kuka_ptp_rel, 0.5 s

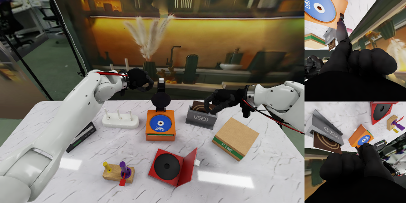R joints -31 -22 19 -78 9 -32 28, 476 -268 233, -38 80 -47, -91 -23 34, 0, tips 14 -142 183, 12 -160 185, 10 -130 121, 20 -128 110, 29 -125 98. L joints 45 -71 -55 -75 60 -28 -21, 593 -12 258, -4 -38 -92, 87 -46 15, 0, tips -21 154 175, -28 168 177, -16 137 116, -2 136 108, 9 134 100. Camera 74 -30 702, 71 1 -71, -1 -100 -2

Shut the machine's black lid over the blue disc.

L: PTP_REL {A1 -0.80, A2 -6.78, A3 -5.83, A4 14.63, A5 -6.67, A6 2.79, A7 8.00}
